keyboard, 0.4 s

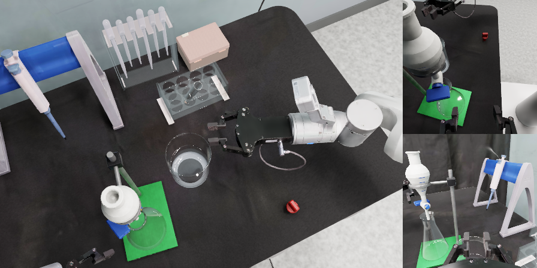R 26 568 241, -100 5 -5, -5 2 100, 22. L -138 575 4, 65 63 42, 55 -2 -83, 57. Camera 765, 0 92 39, 100 0 0

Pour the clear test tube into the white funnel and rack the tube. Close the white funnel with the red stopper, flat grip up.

R> d26 f21 w66 i4 e7 l3 z12 L> d88 f24 w24 i2 e2 l1
